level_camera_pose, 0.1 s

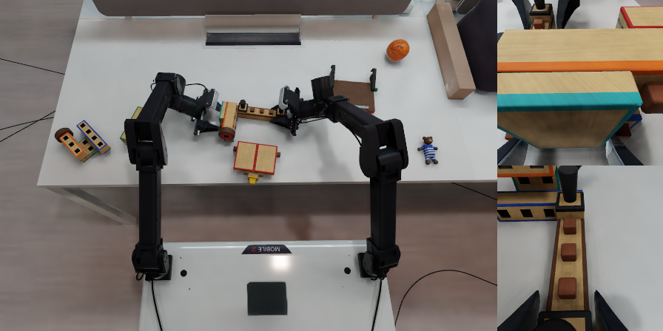R 94 884 529, -85 50 12, 15 1 99, 50. L -83 881 508, 86 49 -13, -15 0 -99, 68. Camera 907, 1 93 36, 100 -1 0
R524721382415550512515501599050 L479720377586549487485500401068

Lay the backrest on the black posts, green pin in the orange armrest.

R529716382414550513515500599050 L473717378586549487486500401068
